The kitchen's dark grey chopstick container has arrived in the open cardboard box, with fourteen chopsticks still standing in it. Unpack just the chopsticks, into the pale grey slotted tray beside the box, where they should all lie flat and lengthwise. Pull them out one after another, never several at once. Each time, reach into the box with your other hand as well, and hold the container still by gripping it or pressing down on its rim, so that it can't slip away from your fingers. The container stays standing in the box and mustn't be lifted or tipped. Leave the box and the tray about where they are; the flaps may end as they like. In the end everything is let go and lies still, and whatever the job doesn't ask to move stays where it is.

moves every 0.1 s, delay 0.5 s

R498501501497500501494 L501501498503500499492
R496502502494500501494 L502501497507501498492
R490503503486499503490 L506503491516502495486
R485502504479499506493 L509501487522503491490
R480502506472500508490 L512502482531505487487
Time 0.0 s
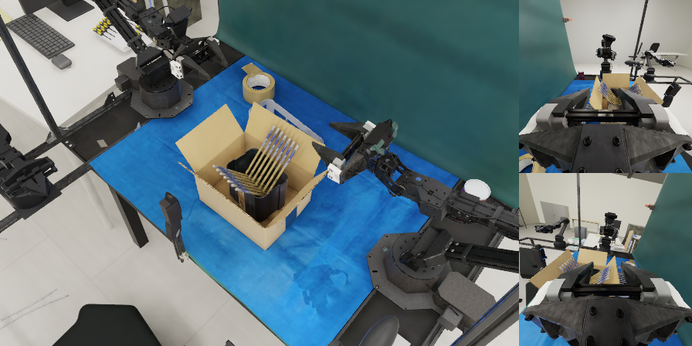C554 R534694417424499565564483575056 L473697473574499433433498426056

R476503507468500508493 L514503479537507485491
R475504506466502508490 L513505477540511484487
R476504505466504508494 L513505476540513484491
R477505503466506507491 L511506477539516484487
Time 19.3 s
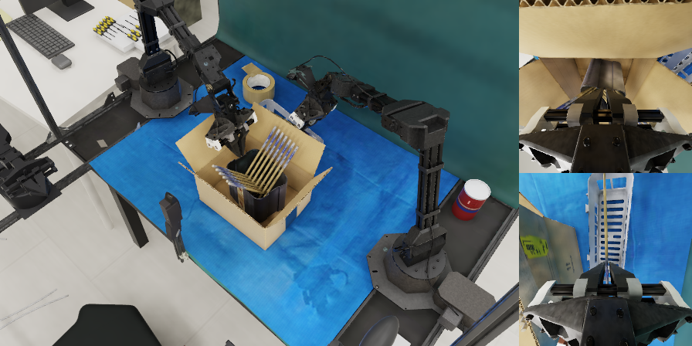C554 R531749471466593511572518567004 L486742440520595475566505575000

R497526491502499501497 L499505502
R498521491499499500514 L499505502
R498518490498499499512 L499505502
R499516490497499498509 L499505502
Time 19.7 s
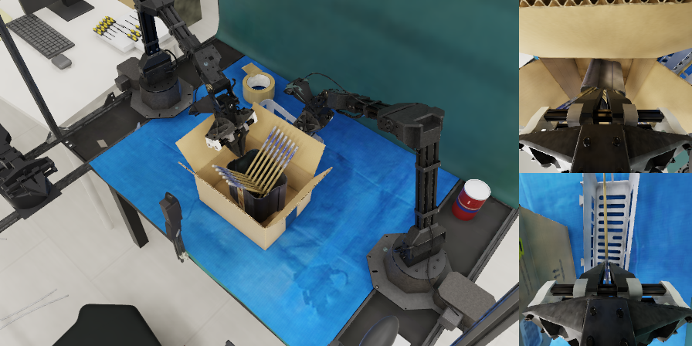C554 R530761471466592519571512569004 L486742440520595475566505575000

R499516490496499498500 L499505502
R499515490496499498500 L499505502
R498515490496499498500 L499505502
R499504492497499498500 L499505502
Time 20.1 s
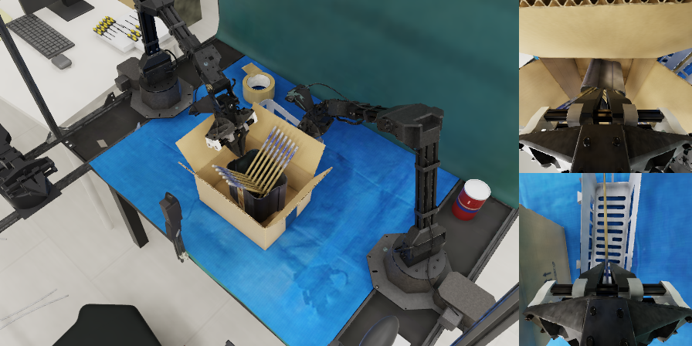C554 R530764471463590524570510570006 L486742440520595475566505575000

R500493495 L498506503
R502473499 L499505503
R502454504 L499505502
R506442512503496501500 L499505503
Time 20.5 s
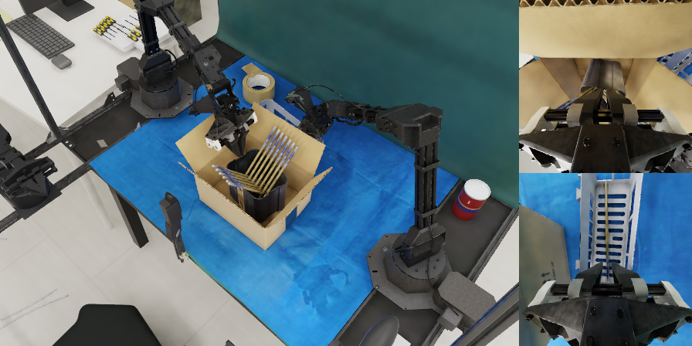C554 R530766471464590523570510570015 L486742440520595475566505575000

R512441516503492500500 L498506503
R514441509505484496500 L499505503
R514439501507478492500 L499505502
R505439489509473488500 L499505503
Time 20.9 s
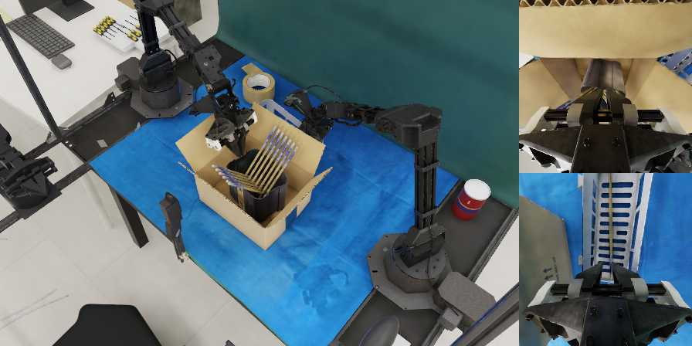C554 R530765468466592518570512571015 L486742440520595475566505575000

R500442482510471486500 L499505502
R493445474511469486500 L499505502
R491447472511468486500 L499505502
R490451470511469486500 L498506503
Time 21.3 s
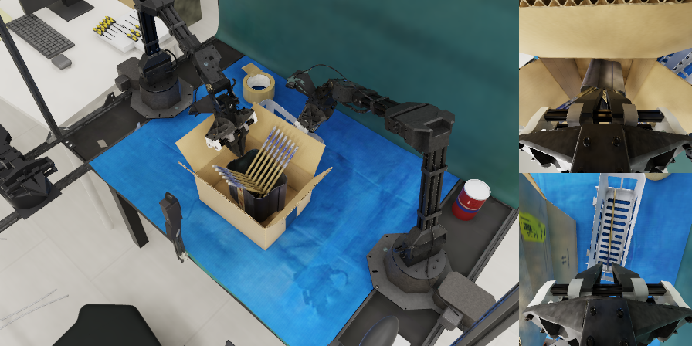C554 R532750469466593515562510578015 L486742440520595475566505575000

R490455469511470485500 L499505502
R488464466511470485500 L499505502
R485471463512470485500 L499505502
R483482461512469485500 L499505502
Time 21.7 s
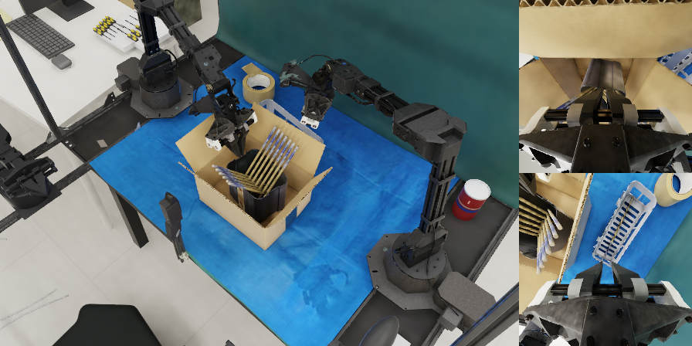C554 R534733463477596513531494595015 L486742440520595475566505575000

R483493458511469484500 L498506503
R483502458510470484500 L499505502
R484506458510471484500 L499505502
R486511464509474486500 L499505502
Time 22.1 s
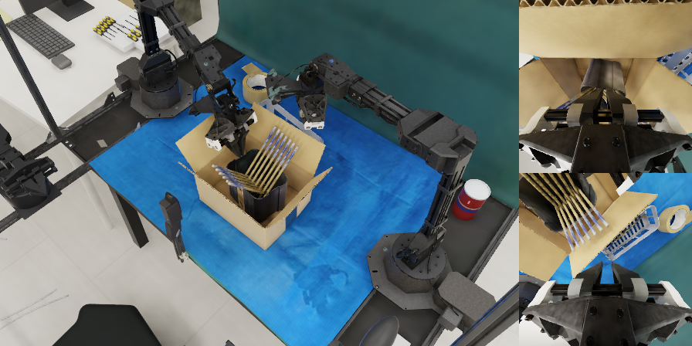C554 R529719451491598519485480597015 L486742440520595475566505575000

R487514471508476487500 L499505502
R492521485506483491500 L499505502
R495526496505488493500 L498506503
R499524504503494496500 L499505502
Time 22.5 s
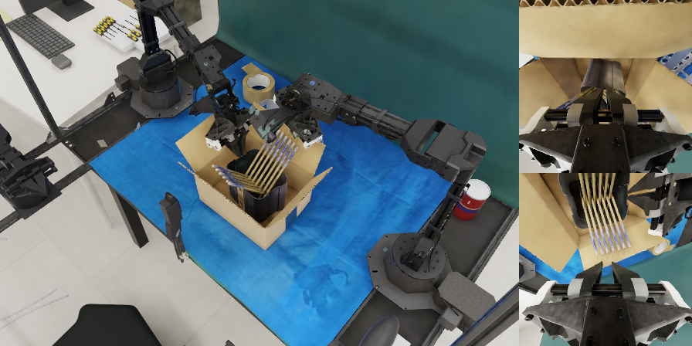C554 R521717436500596529446476581015 L486742440520595475566505575000

R501521506501498497500 L499505502
R502513505 L499505503
R502508504 L499505502
R502504503 L499505502
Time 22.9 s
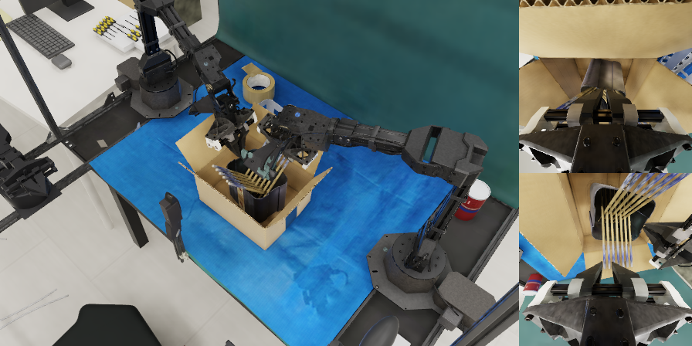C554 R516722426503593538424478561015 L486742440520595475566505575000

R502504503 L499505502
R502504503 L498506503
R502504503 L499505503
R502502503 L499505502
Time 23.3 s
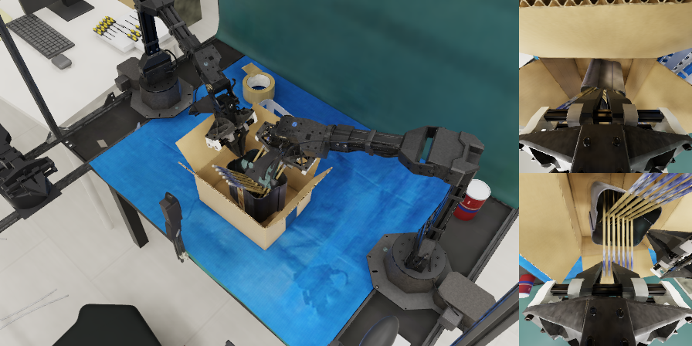C554 R516727426503592539421478557015 L486742440520595475566505575000

R502501503 L499505503
R502501502 L499505502
L499505502
L499505503
L498506503
